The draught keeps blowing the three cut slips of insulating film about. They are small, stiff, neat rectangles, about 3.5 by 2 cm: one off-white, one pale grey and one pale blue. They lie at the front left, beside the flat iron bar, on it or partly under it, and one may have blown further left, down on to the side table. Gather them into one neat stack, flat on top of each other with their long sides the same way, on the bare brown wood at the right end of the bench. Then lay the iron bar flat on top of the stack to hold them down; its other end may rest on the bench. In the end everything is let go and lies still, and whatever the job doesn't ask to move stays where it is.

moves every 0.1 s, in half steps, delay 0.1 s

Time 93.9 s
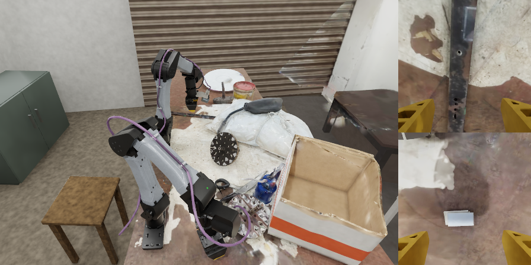C536 R513687359518598507532501405065 L492687563512599501489502401059

R489510505501498506500 L505522502496504495500
R490508507501498506500 L504522500496504495500
R490508507501498506500 L504522500496504495500
R489508505501498506500 L504522500496504495500
R489508505501498506500 L506522499494502496500
R490508507501498506500 L506522499494502496500
R490508507501498506500 L506522499494502496500
R490508507501498506500 L506522499494502496500
R490508507501498506500 L506522499494502496500
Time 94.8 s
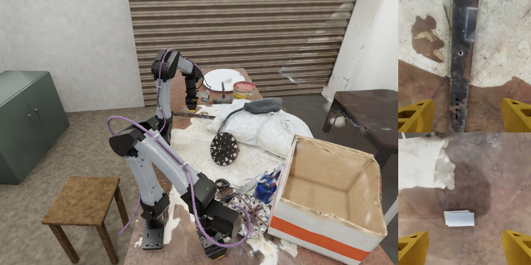C536 R513687359518598507532501405065 L492687563512599501488503401059

R490508507501498506500 L504518500
R489508505501498506500 L503510501
R491508504501498506500 L500506500
R493508503 L499504498
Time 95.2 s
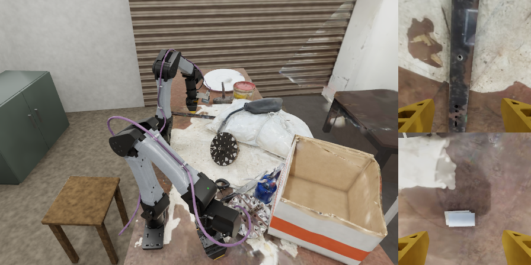C536 R513687359517598507533501406065 L493689564514599499488501401059

R493506503 L498504496
R495504503 L498502496
R495504503 L498502496
R495504503 L498502496
R495504503 L498502496
R495504503 L498502496
R496504502 L498502496
R496502502 L498502496
